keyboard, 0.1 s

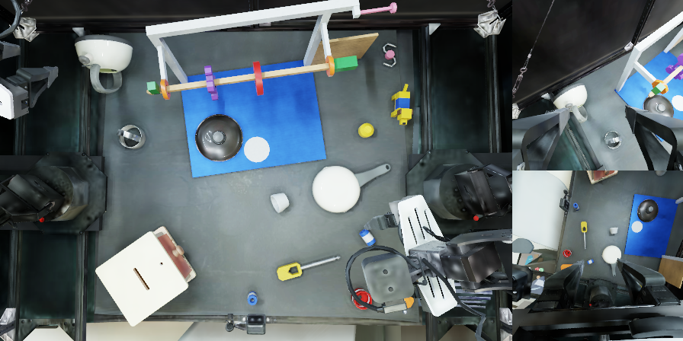R 187 551 -90, -39 91 -12, -27 1 96, 63. L -347 512 199, 35 74 57, 86 -1 -52, 63. Camera 870, -1 100 6, 100 1 0

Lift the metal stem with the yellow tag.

R> a1 f1 s1 l1 L> d8 f7 s3 k1 e1
